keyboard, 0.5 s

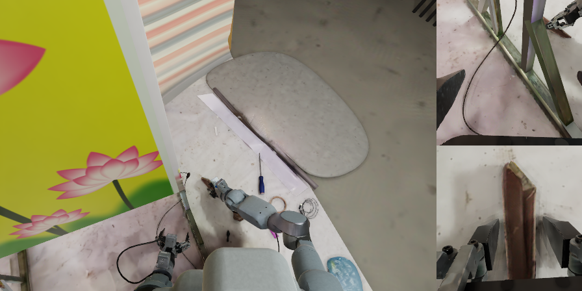R -9 1538 541, -39 78 49, 78 0 63, 45. L -158 1325 264, 10 60 80, 99 2 -15, 101. Camera 1549, 2 89 46, 100 -2 0

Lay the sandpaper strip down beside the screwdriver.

R> a2 s1 x10
